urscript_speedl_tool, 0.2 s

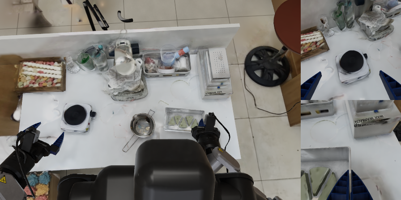R 263 1132 260, 7 68 73, 99 1 -10, 2. L -392 991 188, 30 56 77, 93 2 -38, 102. Camera 1235, 1 95 31, 100 -1 0

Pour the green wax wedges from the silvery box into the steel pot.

speedl(in_tool([0.152, -0.213, 0.016, 0.58, 0.04, -0.90]), a=5) # right
rq_move(255) # right
speedl(in_tool([0.000, 0.000, 0.000, 0.00, 0.00, 0.00]), a=5) # left
rq_move(0) # left
